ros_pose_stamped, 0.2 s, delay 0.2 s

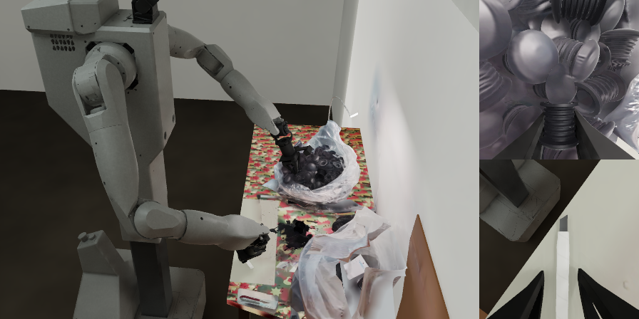R 423 -128 15, -28 38 -88, 80 61 1, 37. L 599 315 119, 40 -8 -91, -24 -97 -2, 31. Base. Camera 571 -1464 1382, -10 82 -56, 99 12 0
right_pose: {position: {x: 0.4228, y: -0.1285, z: 0.0154}, orientation: {x: -0.430, y: -0.869, z: -0.111, w: 0.217}}
right_gripper: {position: 0.0373}
left_pose: {position: {x: 0.5989, y: 0.3146, z: 0.1192}, orientation: {x: 0.970, y: -0.119, z: 0.209, w: 0.015}}
left_gripper: {position: 0.0307}
base: {forward: 0.0000, left: 0.0000, turn_left: 0.000}

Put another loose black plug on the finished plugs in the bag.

right_pose: {position: {x: 0.4229, y: -0.1284, z: 0.0155}, orientation: {x: -0.430, y: -0.869, z: -0.111, w: 0.217}}
right_gripper: {position: 0.0000}
left_pose: {position: {x: 0.5971, y: 0.3140, z: 0.1174}, orientation: {x: 0.970, y: -0.119, z: 0.210, w: 0.016}}
left_gripper: {position: 0.0532}
